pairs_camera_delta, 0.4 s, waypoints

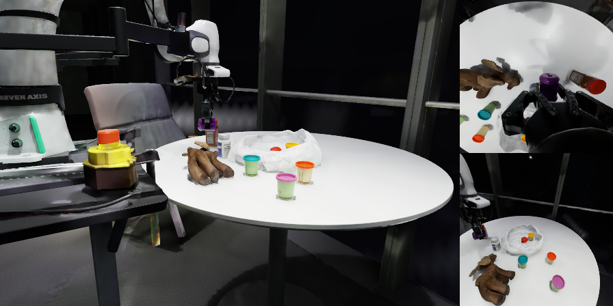R -79 -102 1099, 0 96 28, 3 -28 96, 46. Camera 296, 0 -97 -26

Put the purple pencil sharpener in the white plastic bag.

position x=+154 y=-8 z=-28 rotation rx=-1.1 ry=+22.4 rz=+6.3 grip=-40
